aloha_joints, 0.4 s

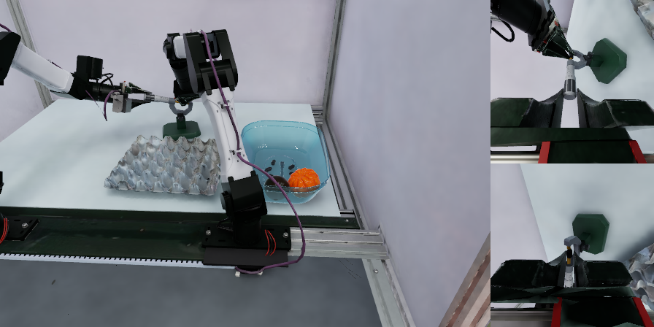R joints 27 126 113 -48 18 108, 502 -71 122, 55 -7 -83, -83 -10 -54, 12. L joints -16 115 70 19 53 100, 480 46 144, 30 -92 -26, -26 18 -95, 24. Camera -552 -333 565, 84 5 -55, 5 -100 0
[-0.288, 2.010, 1.230, 0.323, 0.923, 1.743, 0.27, 0.468, 2.192, 1.964, -0.844, 0.306, 1.885, 0.13]

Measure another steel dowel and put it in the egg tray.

[-0.286, 2.004, 1.182, 0.359, 0.944, 2.016, 0.00, 0.473, 2.189, 1.961, -0.843, 0.303, 1.880, 0.00]
